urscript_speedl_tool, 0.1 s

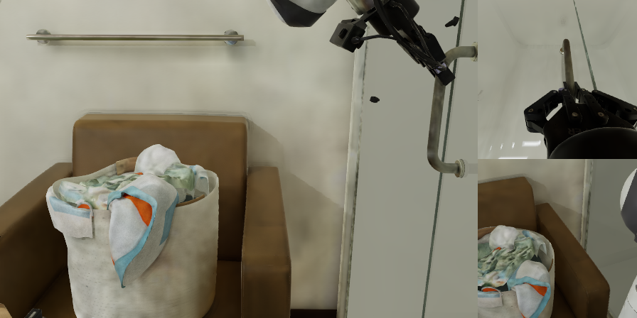R 343 115 869, 67 74 -2, 2 1 100, 19. Camera 441, 0 29 96, 100 0 0

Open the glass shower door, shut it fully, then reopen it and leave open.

speedl(in_tool([0.109, -0.013, -0.099, -0.08, -0.01, -0.09]), a=5)
rq_move(255)
